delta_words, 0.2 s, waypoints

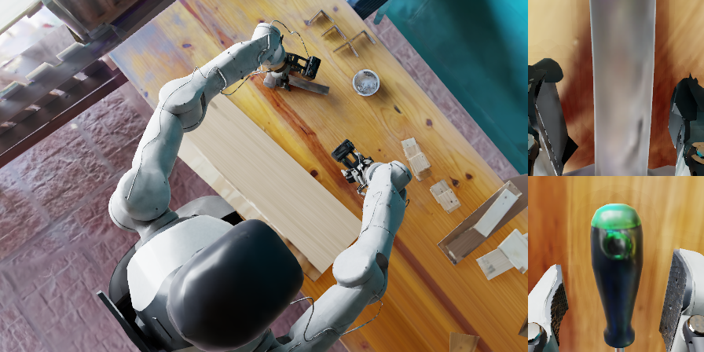R 307 1441 178, -28 92 29, 73 0 69, 54. L 112 1441 470, 39 91 -12, -31 0 -95, 55. Camera 1456, 2 99 10, 100 -2 0

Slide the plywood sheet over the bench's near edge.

R up 1 away 1 tipaway 0 open 2 L near 1 tipaway 0 open 1
